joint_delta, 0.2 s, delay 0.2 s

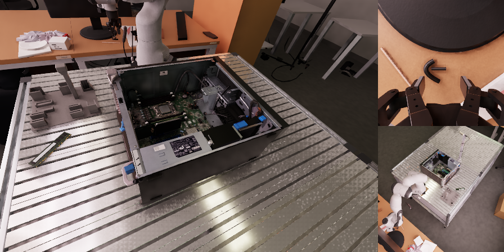R joints -112 47 -12 -108 19 153 -94, -347 -503 42, 0 1 -100, -100 -3 0, 56. Camera 709 443 585, -64 -16 -75, -37 92 12

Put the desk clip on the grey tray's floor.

R506506501506500502506501
